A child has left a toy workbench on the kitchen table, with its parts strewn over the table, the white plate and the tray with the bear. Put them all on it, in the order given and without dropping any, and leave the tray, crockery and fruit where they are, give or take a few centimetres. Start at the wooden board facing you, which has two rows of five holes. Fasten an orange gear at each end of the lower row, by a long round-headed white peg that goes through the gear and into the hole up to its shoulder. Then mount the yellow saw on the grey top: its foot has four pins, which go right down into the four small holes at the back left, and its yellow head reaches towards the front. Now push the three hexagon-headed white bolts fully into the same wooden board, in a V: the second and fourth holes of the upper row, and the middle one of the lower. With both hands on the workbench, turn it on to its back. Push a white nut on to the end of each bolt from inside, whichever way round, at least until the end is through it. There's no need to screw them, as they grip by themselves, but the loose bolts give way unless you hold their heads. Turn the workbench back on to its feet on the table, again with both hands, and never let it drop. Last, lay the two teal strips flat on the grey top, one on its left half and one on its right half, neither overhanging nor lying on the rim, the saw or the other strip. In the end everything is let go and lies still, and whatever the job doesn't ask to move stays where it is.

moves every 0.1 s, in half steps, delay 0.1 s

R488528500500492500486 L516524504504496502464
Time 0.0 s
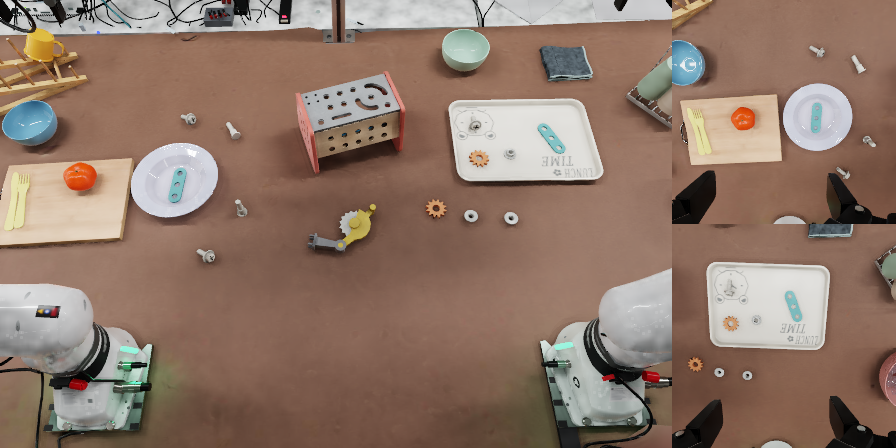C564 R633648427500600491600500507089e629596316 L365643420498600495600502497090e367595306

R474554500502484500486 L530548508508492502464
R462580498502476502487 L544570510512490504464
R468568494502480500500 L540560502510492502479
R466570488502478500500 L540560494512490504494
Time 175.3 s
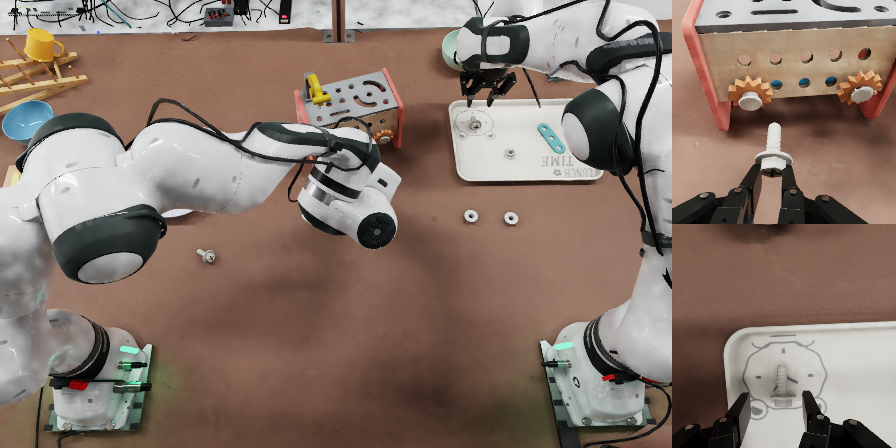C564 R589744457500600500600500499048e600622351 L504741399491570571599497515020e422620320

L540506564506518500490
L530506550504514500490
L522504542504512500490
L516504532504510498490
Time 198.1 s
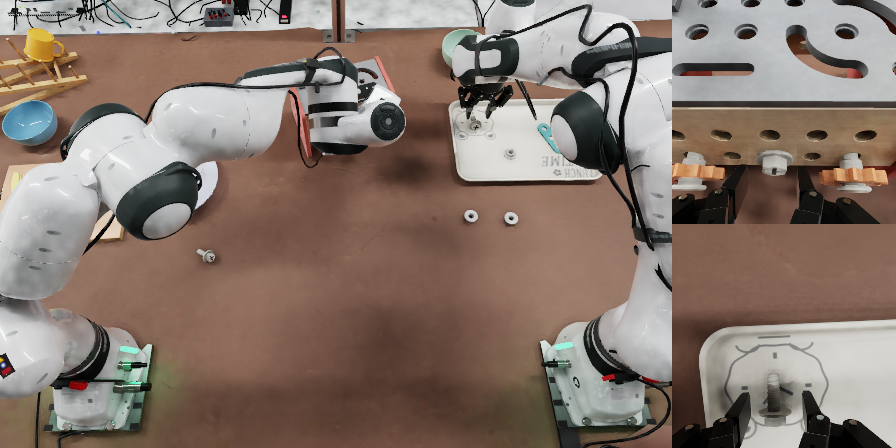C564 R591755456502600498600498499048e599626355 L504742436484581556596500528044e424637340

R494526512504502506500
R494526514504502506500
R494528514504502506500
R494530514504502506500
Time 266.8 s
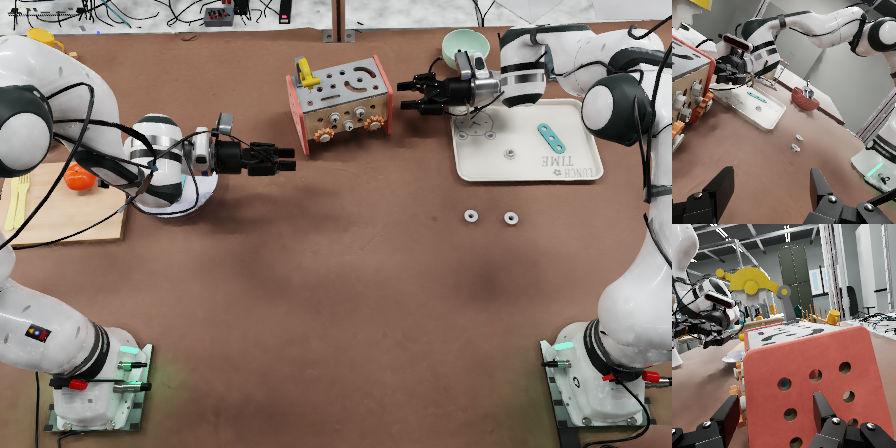C564 R534734457400503494495515599066e624650375 L472722403599514508514450414065e383609341

L464532562530470500500
L466530560526474502500
L468526568526476504500
L470526576526476504500
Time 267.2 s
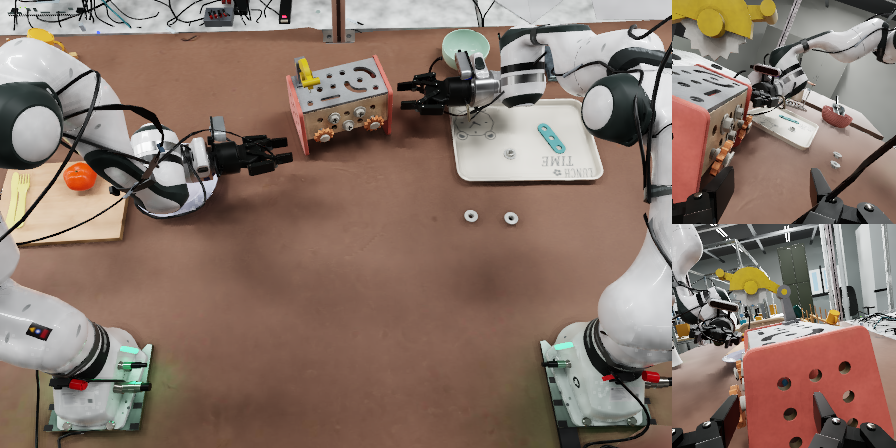C564 R534734457400503494495515599066e624650375 L468726413596510525527464411065e383612345

L472528576524476504500
L474530572524478504500
L476530564522480504500
L478528554518484504500
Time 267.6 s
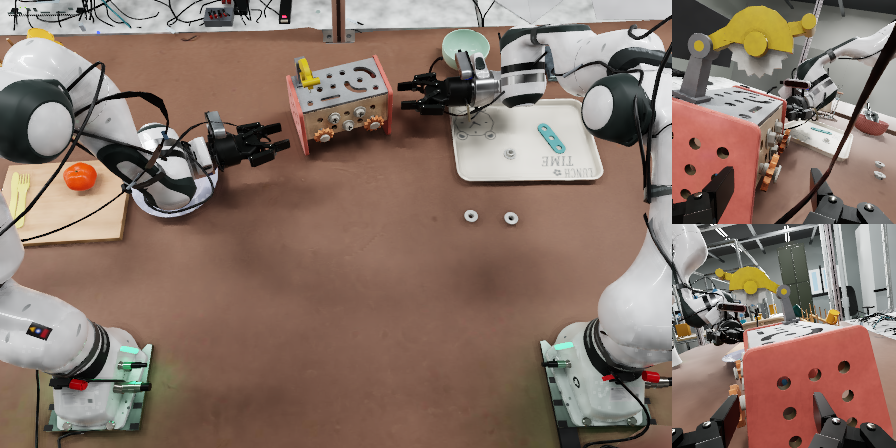C564 R535734457400503495495515599066e624650375 L464728425592507538539476411065e384616349

L482526544516486504500e528524516
L484520534512490504500e532518508
L498518520508492504500
L510514510506496506500
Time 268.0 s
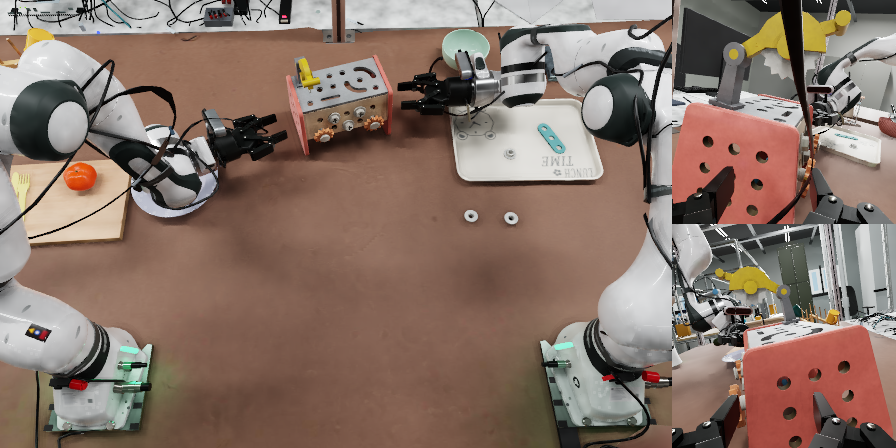C564 R535734457400503495495515599066e624650375 L461730433589504546546482413065e386619353

L518510504504498504500
L516508502
L514510502502498504500e538506488
L512512502502498506500e544506486
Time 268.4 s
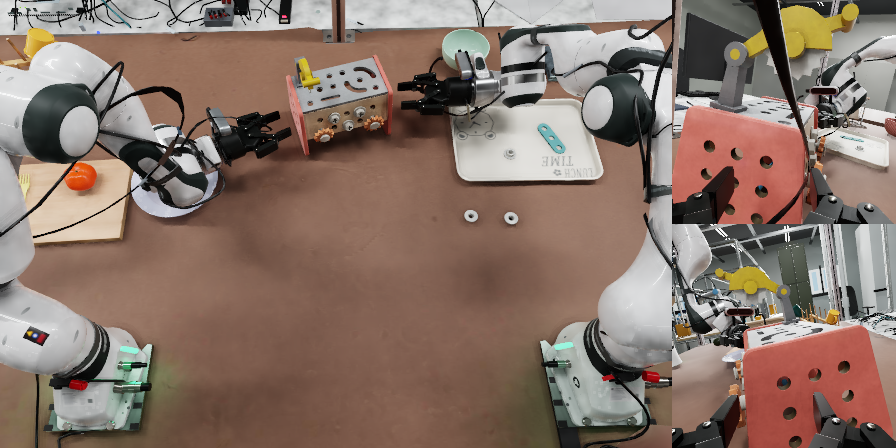C564 R535734457400503495495515599066e624650375 L463731436588503547547485413065e388621353

L512514498
L512510494
L504508494
L496506494
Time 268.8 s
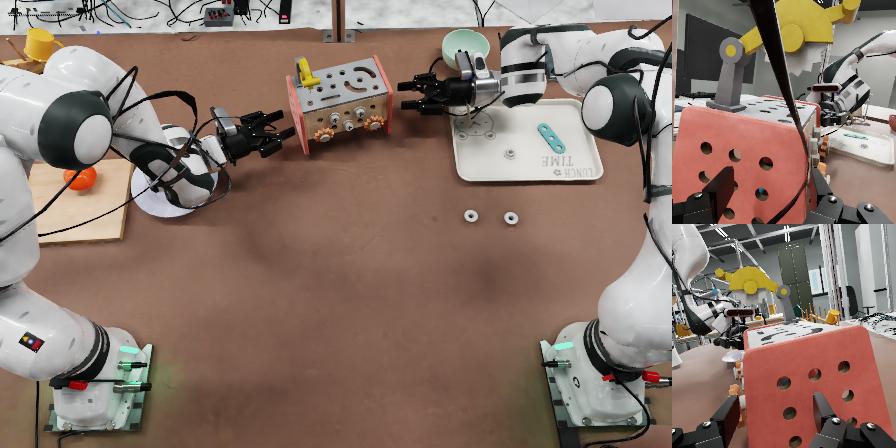C564 R535734457400503495495515599066e624650375 L466732437588504548548487413065e393622352

L494506494
L496506492
L496506492
L498506490
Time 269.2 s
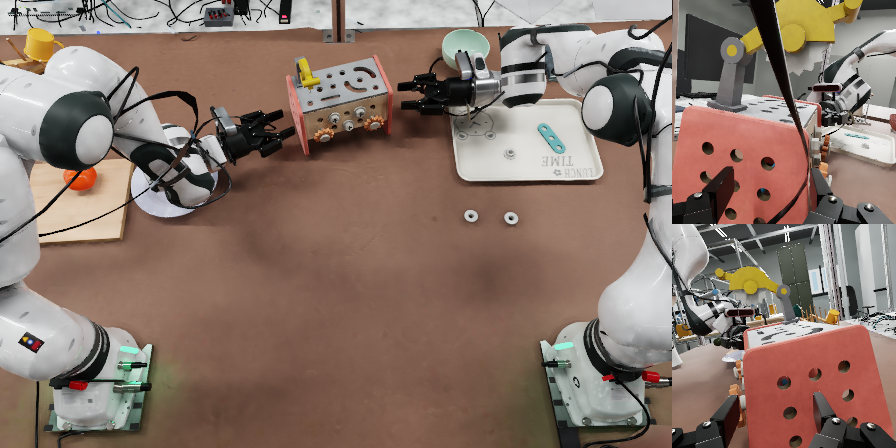C564 R535734457400503494495515599066e624650375 L465732438587504548548487413065e393622352

L498504492
L498502492
L498500494
L496500494
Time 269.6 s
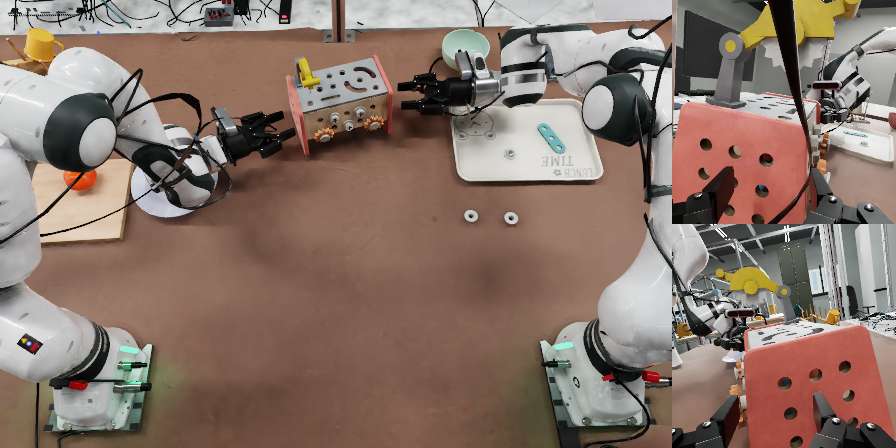C564 R535734457400503494495515599066e624650375 L466733437588505548548487413065e394622352

L496498496
L496498496
L498496498
L498494498
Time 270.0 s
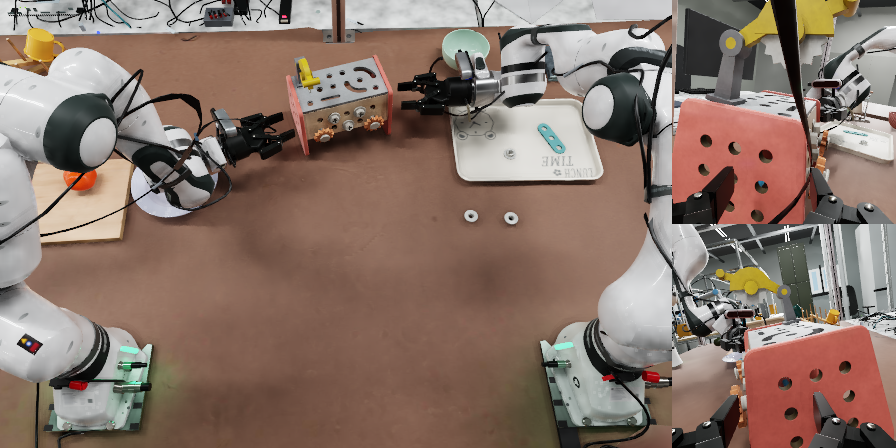C564 R535734456400503494495515599066e624650375 L465733437588505548548486413065e394622352

L498494500
L500494500
R490500498 L508494502
R480500494502498500500 L518494506502500498500
R474500492 L526496508
R470500492 L530496510e530510494
R476500496 L528498510e532510492
R478500498 L528502512
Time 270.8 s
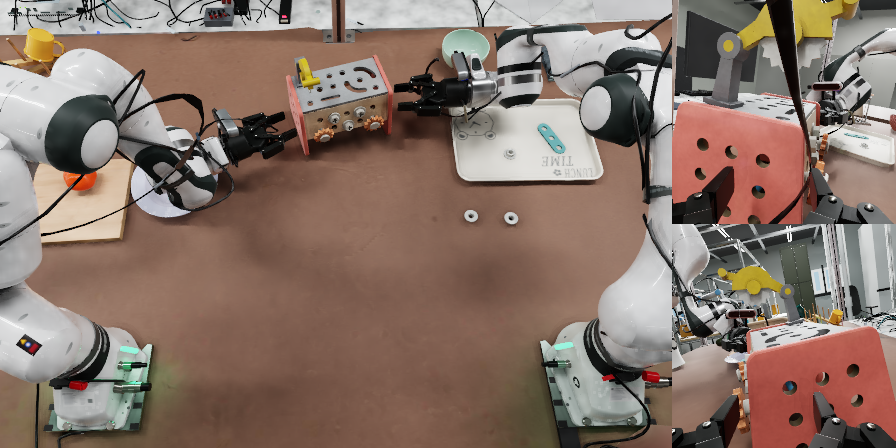C564 R532733455400503493494515599066e623650375 L467732437587504549549486414065e395622351

R480502500 L528504514
R484502502 L524506516
R482502502 L522508518e530518500
R480504502 L524512520e534520498
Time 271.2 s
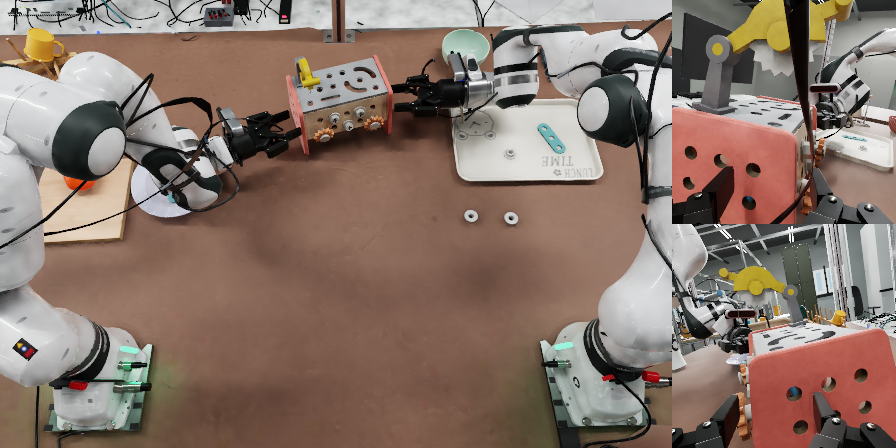C564 R530733454400502492493515599066e622650374 L470731437587503549549487414065e398622349

R480504502 L524514518
R484506504 L524516514
R490506504 L518518514
R492506506 L512520516
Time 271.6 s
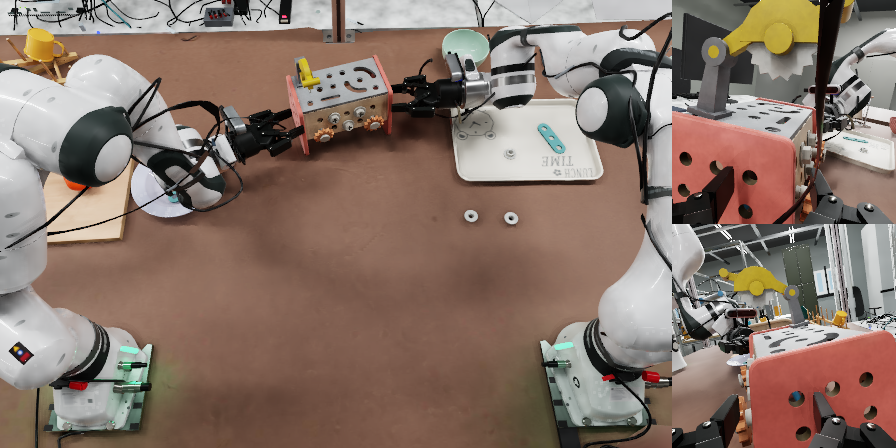C564 R528733454400502492493515599066e621650374 L471730437587503549549486414065e401622348

R494506506 L508520516
R494506506 L508518514
R496504504 L508514508
L506508504
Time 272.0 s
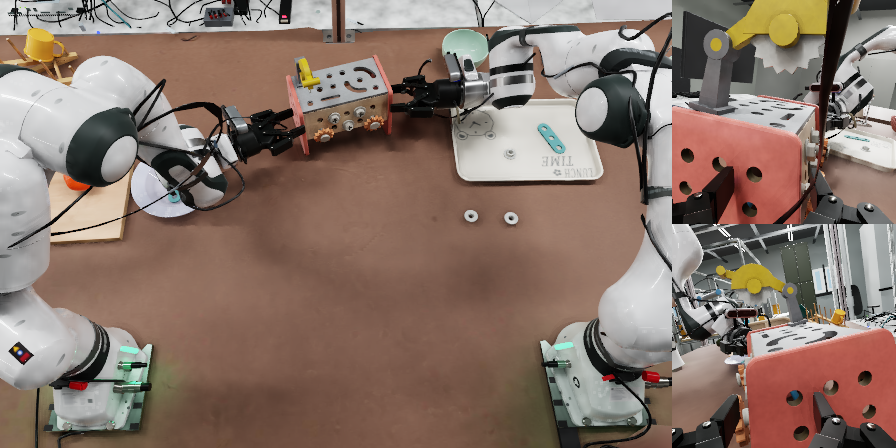C564 R527733454400503493493515599066e621650374 L472732439587504549549487414065e402624349

L504500500
L502496498
L498494496
L498494496
